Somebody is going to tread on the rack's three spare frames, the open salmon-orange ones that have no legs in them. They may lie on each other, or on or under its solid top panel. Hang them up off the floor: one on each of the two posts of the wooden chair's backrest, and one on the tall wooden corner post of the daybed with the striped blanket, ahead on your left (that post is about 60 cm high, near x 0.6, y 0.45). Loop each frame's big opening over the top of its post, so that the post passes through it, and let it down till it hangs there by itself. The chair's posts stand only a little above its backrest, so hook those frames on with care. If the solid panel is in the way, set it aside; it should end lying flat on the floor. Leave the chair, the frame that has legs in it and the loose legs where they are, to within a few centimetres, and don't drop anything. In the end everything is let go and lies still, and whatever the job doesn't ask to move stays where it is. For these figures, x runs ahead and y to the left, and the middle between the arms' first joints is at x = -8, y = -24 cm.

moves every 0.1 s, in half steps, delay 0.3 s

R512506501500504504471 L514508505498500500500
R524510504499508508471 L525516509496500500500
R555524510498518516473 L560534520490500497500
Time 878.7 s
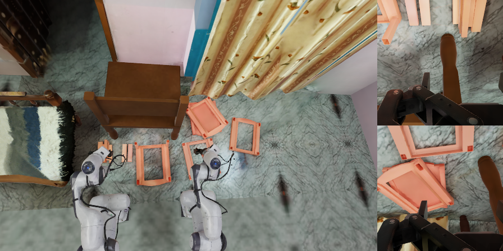C569 R584886339497588548400501493089e579841188 L407885329498588547400499497088e428841181

R583534517498526524489 L591548532486500497500
R612548524495536532500 L624566543484498494500
R628558527492542535500 L642578549483498494500
R633564532490546537500 L652586550481498494500
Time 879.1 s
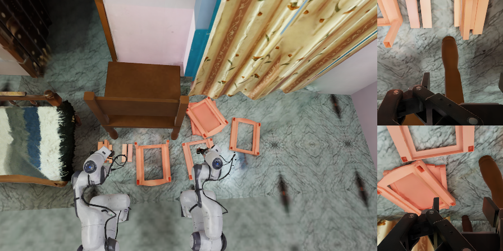C569 R587887339496588547400497497060e579840189 L411888330498590544400499497088e428840182

R635564534490548537500 L654590548481498494500
R635564536488550535500 L654590544481498494500
R637564536487552533500 L655588542481498494500
R637568534483554530500 L655584538483498492500
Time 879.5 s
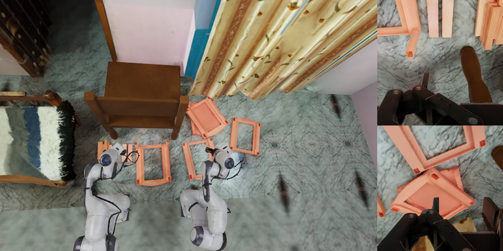C569 R605896341490588547403480517060e579834196 L430899334499593537400500496088e426832191

R637570532481556528500 L657584538483496492500
R638574530479558524500 L659586535484496494500
R638576528480558520500 L662588531484496494500
R634576526480560516500 L666588525486496495500
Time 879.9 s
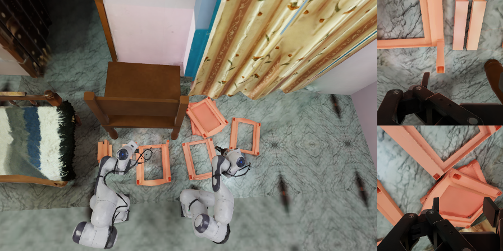C569 R624906343487589544415467541060e582824210 L451913338500596529400501496088e427822206

R630576525479562512500 L669588521487496493500
R626576523479564508500 L669586517490494495500
R624574523478564504500 L667582517492494497500
R623574521478566500500 L665576515494494499500
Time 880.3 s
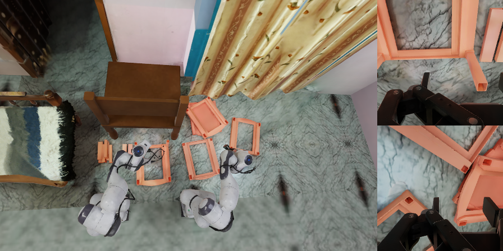C569 R644918345489591539434464566060e586817229 L473926340500597523400501494088e432816225

R623572519478566496500 L667572515496494498500
R619566518479564492500 L670566513498494498500
R613562520479560490500 L672562508500494498500
R600550522481552490500 L677558500502494496500
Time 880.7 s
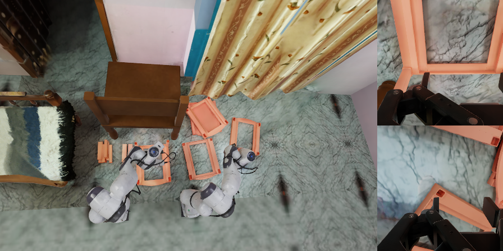C569 R661928346499595531459471586060e589814249 L497938338499598520400501492088e438814245

R590540525483544490500 L680556490504492498500
R574528524487532491500 L679552478506492501500
R560518520491524491500 L676548474510490503500
R541508514495514493500 L672546469514490505500
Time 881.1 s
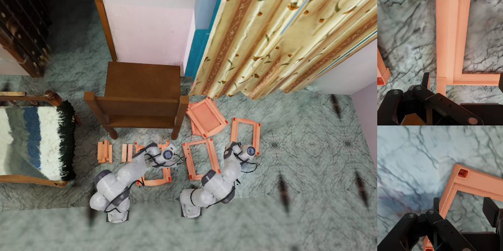C569 R675937348510597520484481597060e591817267 L520947337499598522401501490088e443818265

R525500507498508496500 L668544469517488506500
R516496504 L658544468519488506500
R512492501 L652546469520490504500
R510492501 L629544477518490504500
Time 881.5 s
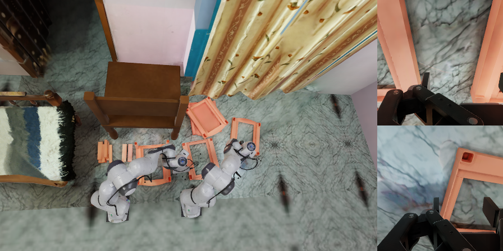C569 R682941350515598514494487599060e592820277 L545954330497597526401501486088e454827278

R510492503 L610542485516492504500
R506494503 L583532498514492503500
R504496502 L562524506512494501500
L539512514510496501500
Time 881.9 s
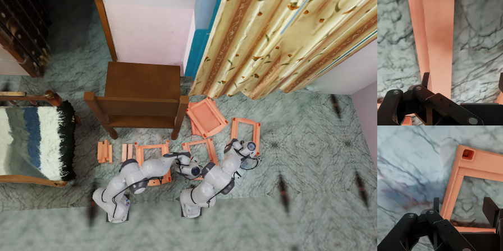C569 R683941350515598514495487599060e593820278 L565960321494594533402500482088e469837281

L524502519508496501500
L514496520508498501500
L510492517508498501500
L509494515508498501500
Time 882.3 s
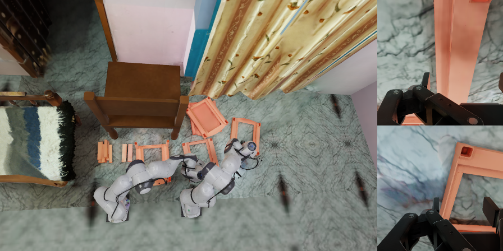C569 R683940351516598514496486599060e593820277 L573964319492593535402499480088e477844281

L509494513506498501500
L509496509
L508500505
L504502502
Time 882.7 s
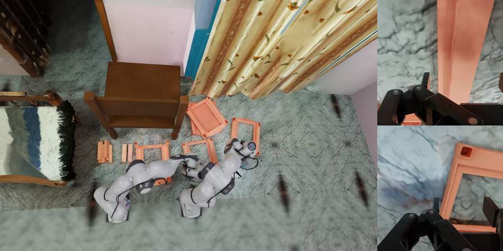C569 R683940351516598514496486599060e593820277 L574964321492593536402499479088e477844281

L502504502
hold
hold
hold
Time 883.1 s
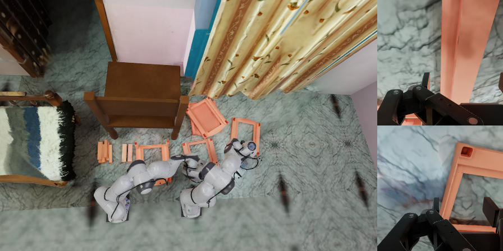C569 R683940351516598514496486599060e593820277 L575964321491592538402500479088e478845281

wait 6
L501518508
L504536519500502500500
L501560526
L501578532
L501580526
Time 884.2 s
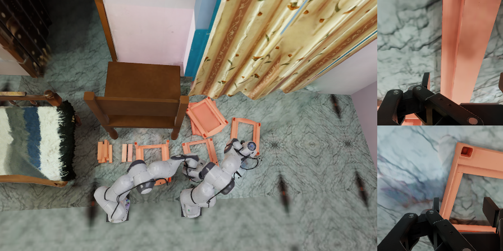C569 R683940351516598514496486599060e593820277 L575964322491592538402499479088e478846282

L502574522
L503554512
L505536507
L506518503
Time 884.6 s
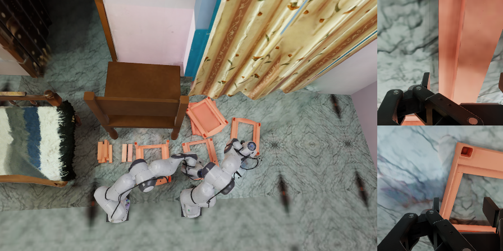C569 R683940351516598514496486599060e593820277 L573974326490592538402498479088e480850284

L508508501
L508504501
L508502501
L508504501
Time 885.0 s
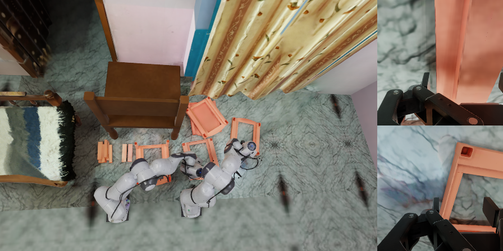C569 R683940351516598514496486599060e593820277 L572979327490592537402498479088e482853286

L508504503
L506502501
hold
L502502500500500498460
L500502500500500498460
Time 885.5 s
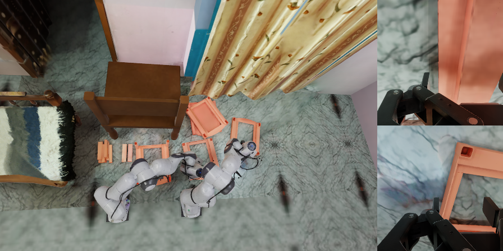C569 R683940351516598514496486599060e593820277 L573980328491592538402499479088e482853285

L498502500500500500460
L496502500500500500460
L496502498500500500460
L496502498500500500460
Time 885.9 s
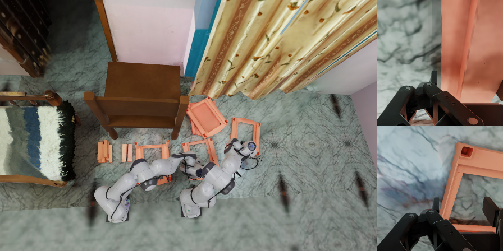C569 R683940351516598514496486599060e593820277 L573980328492592538402500479067e482853285

L496502498500500500460
hold
hold
hold
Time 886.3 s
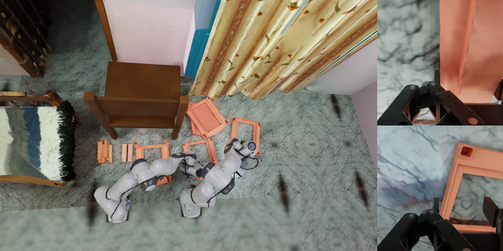C569 R683940351516598514496486599060e593820277 L573980328492592538402500479063e482853285

hold
L496502498
L496502498
L496502498
L496502498
L496502498
L496502498
L496502498
L496502498
L496502498
L496502498
L496502498
L496502498
L496502498
L496488496
L497476494498500502490
L495448487492502501490
L494420483488502503490
L491376475475504505490
L481342472467506509490
L468314475459508510490
L462302478455510509490
L454300481453512509490
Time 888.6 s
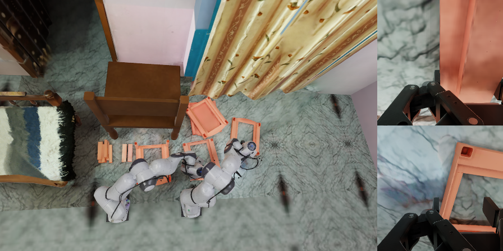C569 R683940351516598514496486599060e593820277 L574973326492594533402499480063e480850285

L450306483453512509490
L443312486455510507490
L439316486455510507490
L431320489459510506490
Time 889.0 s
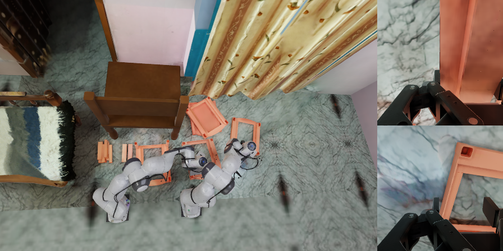C569 R683940351516598514496486599060e593820277 L569948324488598515402490483063e470840284

L425322490461512504490
L415326489464512502490
L407328488466510502490
L395334485468510503490
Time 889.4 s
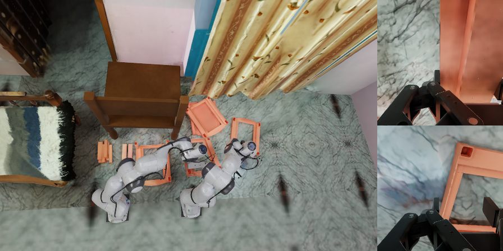C569 R683940351516598514496486599060e593820277 L558925326482598498403482486063e463833282

L389340485470510503490
L381348482474512501490
L375356479476512500490
L368364476478512500490
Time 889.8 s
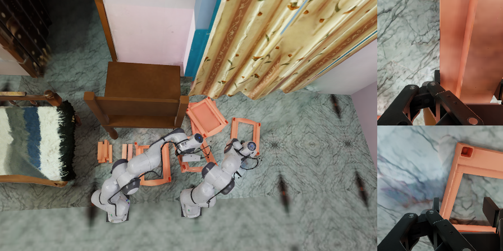C569 R683940351516598514496486599060e593820277 L543903328477596486404475489063e456828279

L362368474480510500490
L356376473484510500490
L352382471484510500490
R508510503498504500500 L349390466486512501490
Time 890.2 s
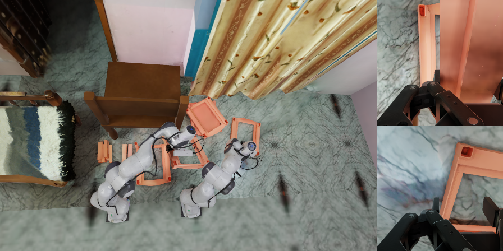C569 R683941351516598514496486599060e593820277 L524886330472594479405470492063e449823274

R516518506496506498500 L347396462488512501490
R539544512490512495500 L347402458490510501490
R562568520485518492500 L346406456492510501490
R585590529481524488500 L344408456494512501490
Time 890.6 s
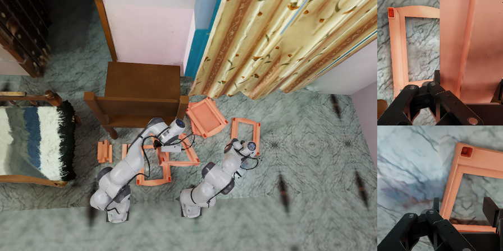C569 R683941351516598514497486599060e593820278 L501870331467591476406465494063e443819266

R603606537479526488500 L342410458496512504490
R601606539479524488500 L339412459498514504490
R593598538483522490500 L339416459497514506490
R571576533489516493500 L342418458499514506490
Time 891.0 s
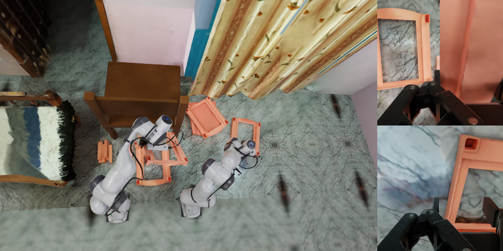C569 R688947351519598508505491599060e594824286 L478857330464590474408462495063e438815255

R553552530492512495500 L342420456499514506490
R534528522498508500500 L344422456499514506490
R520512518 L344424454499514506490
R511504513 L346426454499514506490
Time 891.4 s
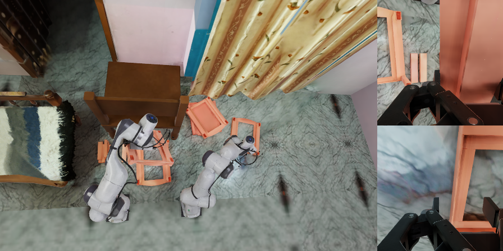C569 R699960354526597497514500599060e598836301 L454845328459588477410457495063e434814245

R505504509 L348428454499514506490
R501506508 L350430456501514506490
R499506508 L349432460504514504490
R501506508 L351434465503514506490
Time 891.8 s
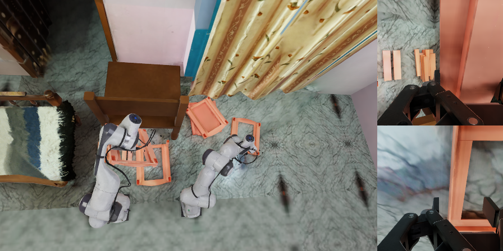C569 R703961356527596495516500599060e599839305 L429833326454587480412452495063e431814237

R505506507 L351436467503516506490
R506506503 L350436469503516508490
R506506501 L352438471503516508490
R502504498 L352438475503516508490
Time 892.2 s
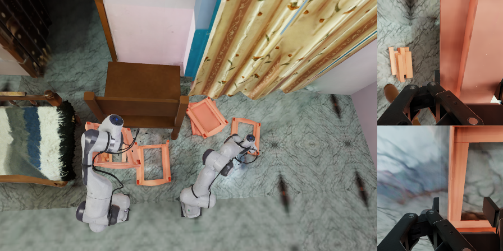C569 R702961356525597496518499598060e599840305 L404823323449585484415448494063e429814231

L353438481503516508490
L354434493503516508490
L357430503505516511490
L363426526507516511490
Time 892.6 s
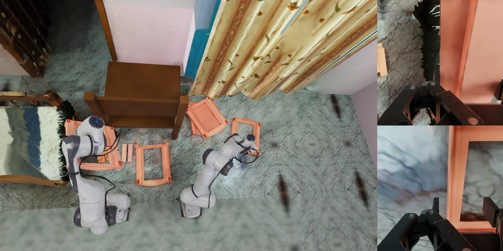C569 R703963357525597495518500598060e600841306 L378814320444582488418443494063e427815228

L368424549509516511490
L385426587511516509490
L399428618513514509490
L420436649515514510490
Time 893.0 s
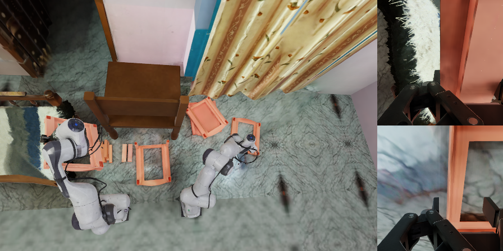C569 R703963357525597495517500598060e600841306 L355806321438578495422438494063e425815228

L438446669517514508490
L453462682520516504490
L457472685520516502490
L453486680520514502490
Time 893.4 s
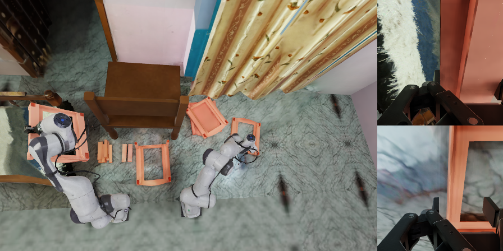C569 R703963357525597495517500598060e600841306 L338798335432573505426433491063e421814239

L448496676520512504490
L437516666518512504490
L425530659516510504490
L417548640512508503490
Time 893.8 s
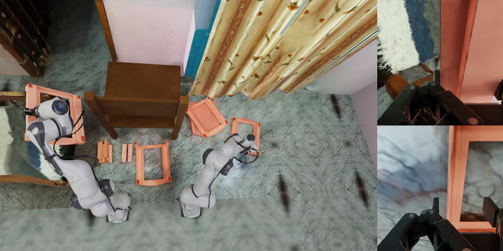C569 R703963357525597495517500598060e600841306 L330796361430570517428431487063e418815257

L415558624510508503490
L423566599506506501490
L434568578504506500490
L450558551
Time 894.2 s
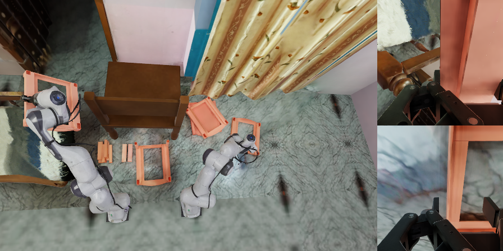C569 R703962357525597496517500598060e600841306 L319804383428566523430430484063e413820273

L466548535500504498490
L482534518500504496490
L493526509501504494490
L499512506503504494490
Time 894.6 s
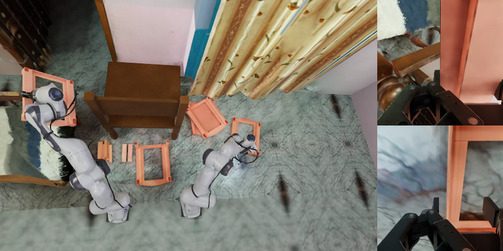C569 R703962357525597496517500598060e600841306 L307817394427564524432428485063e409826282

L504504502503504494490
L504498502503506494490
L506496503503506494490
L506496503503506494490
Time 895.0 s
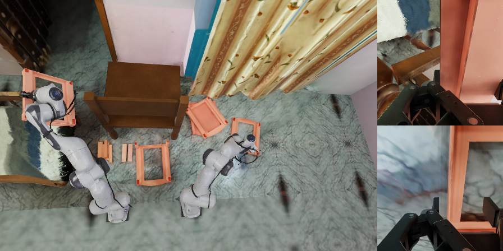C569 R703962356525597496517500598060e600841305 L305821395427564522432428485063e408827284

L506496503503506494490
L506496501502506496490
L504494500
L504494498
L506496497
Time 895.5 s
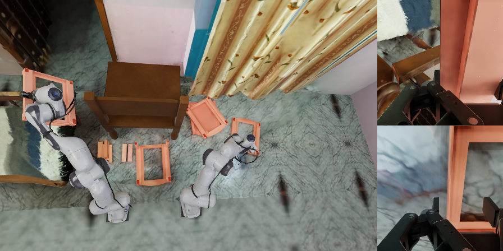C569 R702962357525597496517500598060e600840305 L305822396427565524432429485063e408827284

L504498496
L504500498
L504504498
L504506500
